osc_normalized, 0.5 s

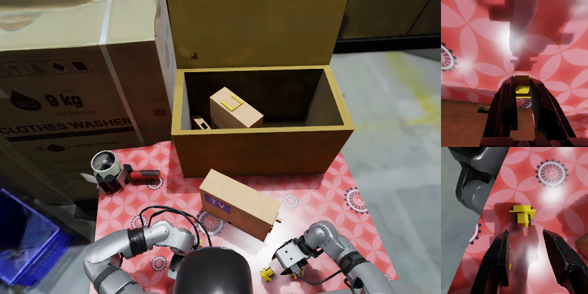R 149 -167 51, -31 54 -78, 87 49 -1, 40. L 196 85 50, 12 -9 -99, 36 93 -4, 16. Camera 3 0 899, 55 1 -83, 0 -100 0

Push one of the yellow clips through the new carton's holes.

[0.000, 0.000, 0.000, 0.000, 0.000, 0.000, 0.02, 0.134, -0.334, -0.012, -0.080, -0.222, -0.120, 1.00]
